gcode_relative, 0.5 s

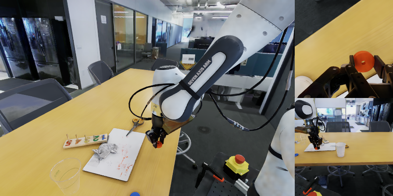R 401 37 91, 2 -1 -100, 16 99 -1, 37. Camera 115 451 547, 59 -68 -42, -74 -67 3

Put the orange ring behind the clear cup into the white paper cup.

G91 G1 X26.6 Y-47.4 Z21.6 A0.2 B0.1 C-9.3 S0.0
